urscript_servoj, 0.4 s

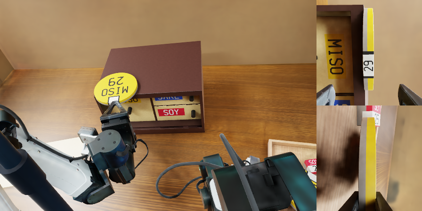R joints 20 80 17 -18 68 -7, 203 -343 67, 37 -85 -37, 11 -36 93, 12. L joints -52 100 31 70 -72 -87, 333 79 191, 94 33 0, 0 0 100, 58. Camera -116 -201 700, 66 24 -71, 18 -97 -16
servoj([0.3480, 1.3932, 0.2884, -0.3199, 1.1877, -0.1240]) # right
rq_move(223) # right
servoj([-0.9135, 1.7419, 0.5411, 1.2262, -1.2492, -1.5147]) # left
rq_move(99) # left

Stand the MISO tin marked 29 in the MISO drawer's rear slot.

servoj([0.3494, 1.4082, 0.2832, -0.3303, 1.1709, -0.1144]) # right
rq_move(255) # right
